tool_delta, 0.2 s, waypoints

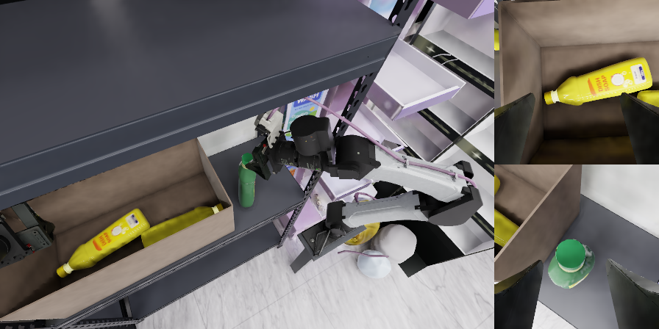R 19 515 362, -81 38 45, 48 -2 88, 64. L -484 511 151, -36 58 73, 90 1 43, 87. Camera 800, 0 84 55, 100 0 0

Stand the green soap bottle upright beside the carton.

R492494513500499502501 L500500500500500500500
